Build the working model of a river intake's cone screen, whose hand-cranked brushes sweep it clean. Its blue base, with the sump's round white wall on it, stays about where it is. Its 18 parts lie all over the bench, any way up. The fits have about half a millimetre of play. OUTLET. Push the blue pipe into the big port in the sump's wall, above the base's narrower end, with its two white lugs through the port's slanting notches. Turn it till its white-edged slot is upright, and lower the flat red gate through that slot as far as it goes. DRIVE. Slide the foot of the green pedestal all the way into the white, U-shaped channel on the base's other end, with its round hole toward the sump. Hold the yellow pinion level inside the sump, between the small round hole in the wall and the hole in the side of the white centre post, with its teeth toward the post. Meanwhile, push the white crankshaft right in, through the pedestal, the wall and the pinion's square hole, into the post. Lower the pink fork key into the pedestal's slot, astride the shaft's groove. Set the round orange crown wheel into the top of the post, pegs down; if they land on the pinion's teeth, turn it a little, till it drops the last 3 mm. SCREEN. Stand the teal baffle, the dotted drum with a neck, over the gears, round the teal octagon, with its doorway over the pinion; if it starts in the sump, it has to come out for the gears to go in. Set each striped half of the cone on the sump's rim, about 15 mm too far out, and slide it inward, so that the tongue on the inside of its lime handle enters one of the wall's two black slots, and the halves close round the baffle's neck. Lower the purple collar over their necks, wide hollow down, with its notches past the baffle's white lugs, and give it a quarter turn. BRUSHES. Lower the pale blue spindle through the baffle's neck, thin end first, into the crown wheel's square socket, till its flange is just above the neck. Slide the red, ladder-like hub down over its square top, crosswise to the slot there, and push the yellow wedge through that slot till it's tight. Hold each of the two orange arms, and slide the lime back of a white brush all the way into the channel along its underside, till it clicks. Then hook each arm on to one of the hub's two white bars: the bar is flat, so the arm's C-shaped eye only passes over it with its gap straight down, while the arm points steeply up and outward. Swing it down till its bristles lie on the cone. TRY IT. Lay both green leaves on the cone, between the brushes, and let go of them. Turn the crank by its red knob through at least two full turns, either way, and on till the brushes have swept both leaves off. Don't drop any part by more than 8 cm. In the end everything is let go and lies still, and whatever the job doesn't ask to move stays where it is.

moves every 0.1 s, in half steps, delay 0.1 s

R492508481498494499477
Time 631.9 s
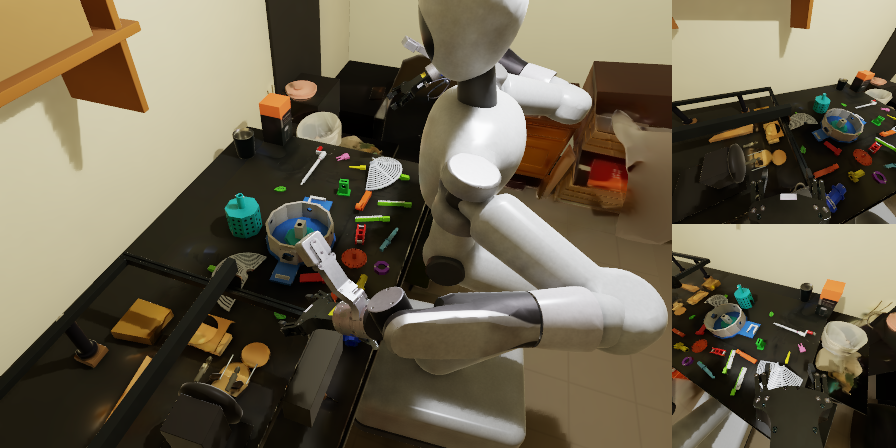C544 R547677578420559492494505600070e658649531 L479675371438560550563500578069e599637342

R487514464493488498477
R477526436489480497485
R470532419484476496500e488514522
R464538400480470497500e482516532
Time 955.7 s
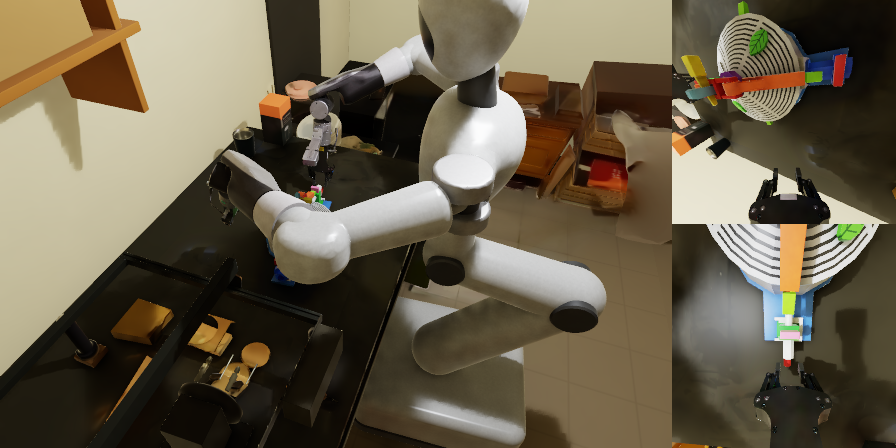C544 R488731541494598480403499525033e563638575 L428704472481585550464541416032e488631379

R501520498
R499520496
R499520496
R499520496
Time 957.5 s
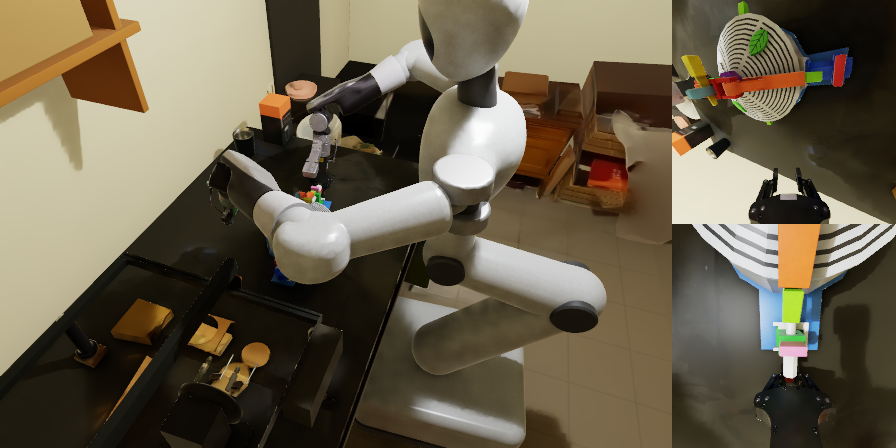C544 R488741539495598480403500525015e559642573 L428704472481585550464541416032e488631379

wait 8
R492500502
R487498504
R477490507
R471484507
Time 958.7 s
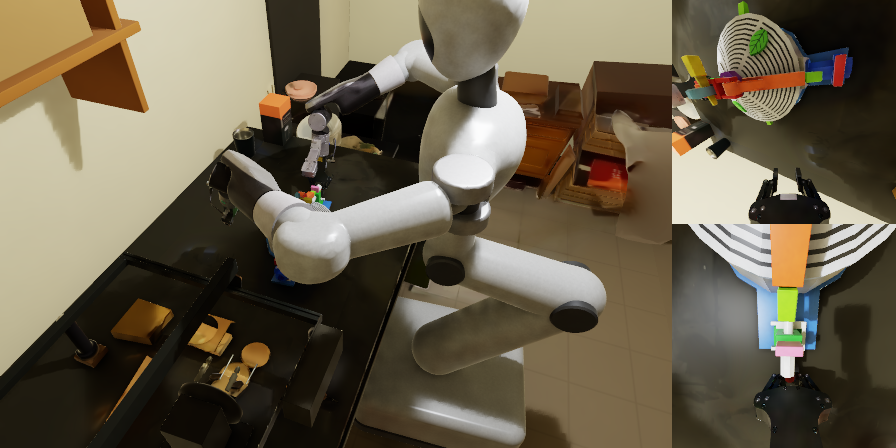C544 R486740540495598480403501525015e558641572 L428704472481585550464541416032e488631379

R469474507
R473466506
R484462503
R492462502
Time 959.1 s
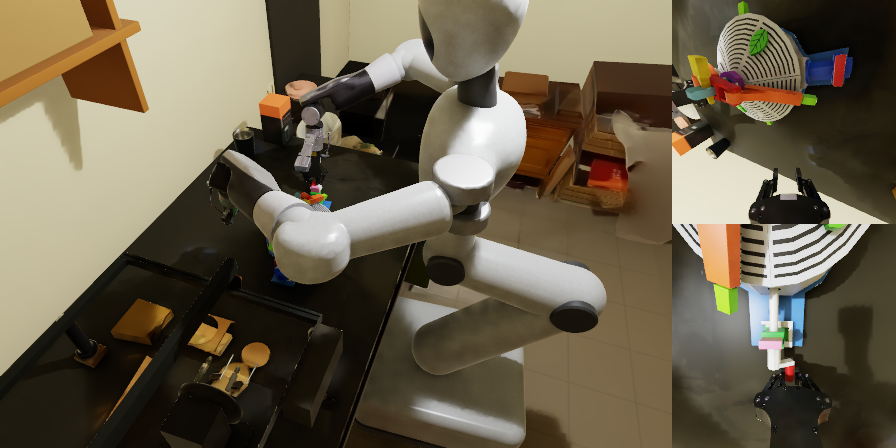C544 R482735541495598480403501525015e556640571 L428704472481585550464541416032e488631379

R504462499
R510464497
R517470495
R523476493
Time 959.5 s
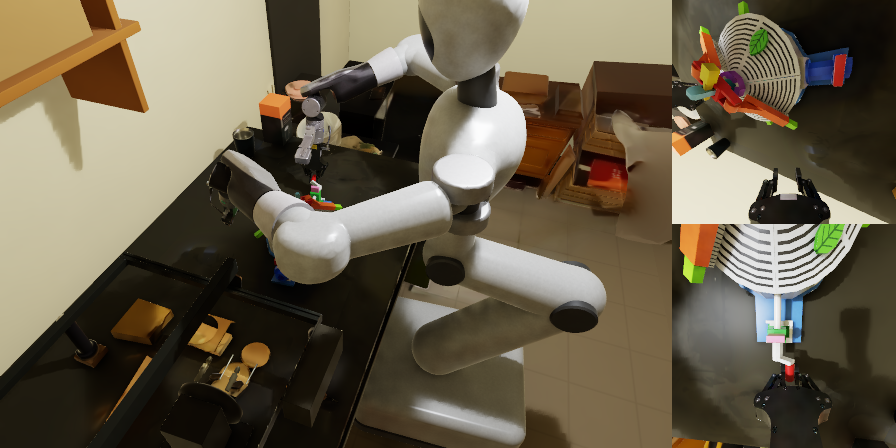C544 R483728540495598480403500525015e558637573 L428704472481585550464541416032e488631379

R529486491
R531492491
R529504493
R527512494
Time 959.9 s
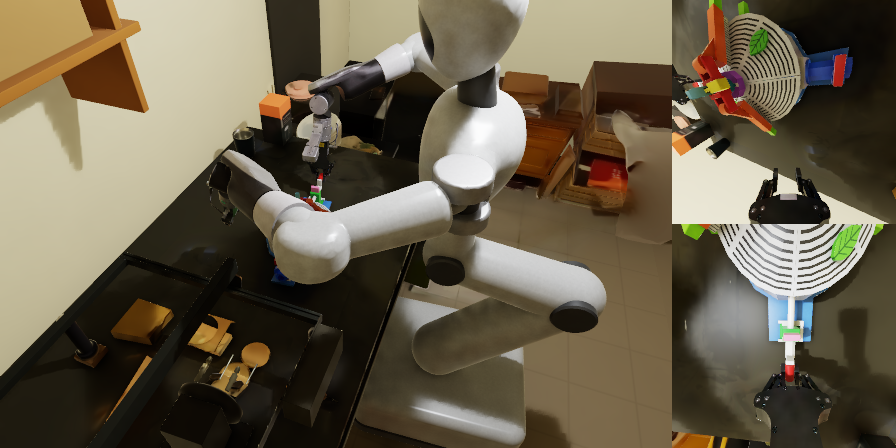C544 R489726539495598480403500525015e563635575 L428704472481585550464541416032e488631379

R527524494
R525532495
R518540497
R508542500
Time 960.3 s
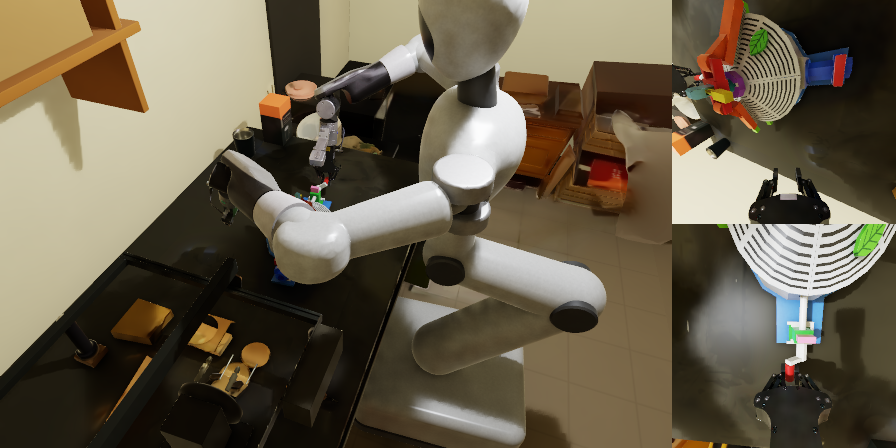C544 R494730537495598480403500525015e566637576 L428704472481585550464541416032e488631379

R495542504
R487538506
R478532509
R472526510
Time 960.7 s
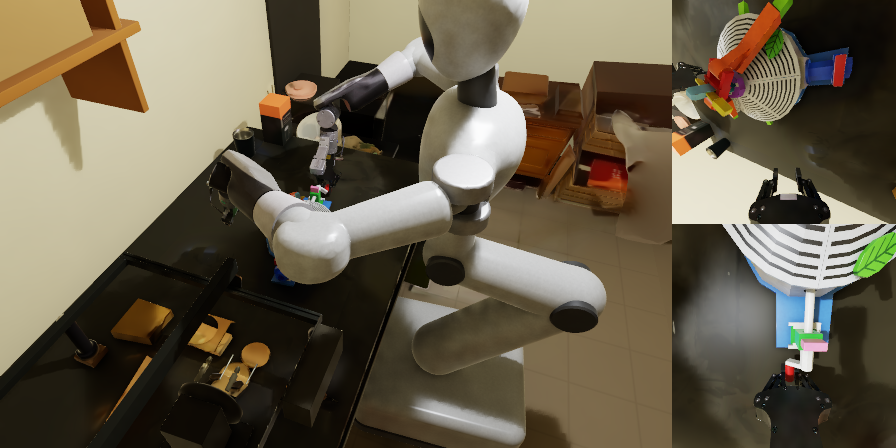C544 R493738537495598480403501525015e564640575 L428704472481585550464541416032e488631379

R468516512
R465508510
R465498510
R465488510
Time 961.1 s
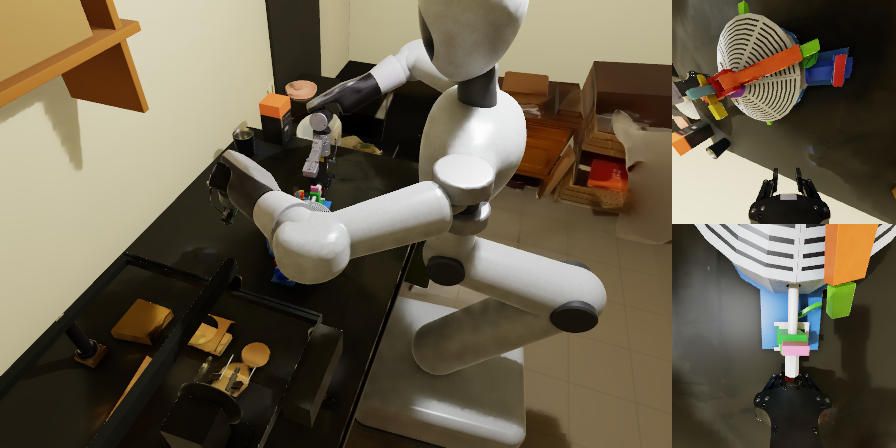C544 R487740539496598480403501525015e559641573 L428704472481585550464541416032e488631379

R469478509
R473470506
R480464504
R488462501
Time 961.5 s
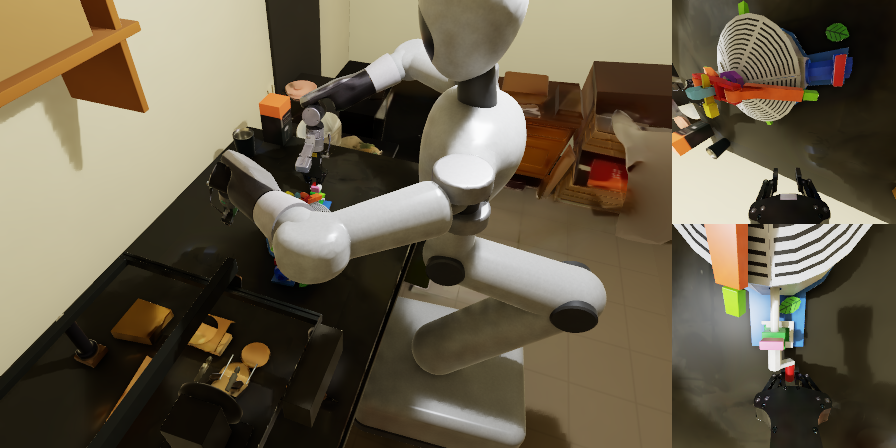C544 R482736541495598480403501525015e556640571 L428704472481585550464541416032e488631379

R500462500
R508462498
R517468495
R521474494
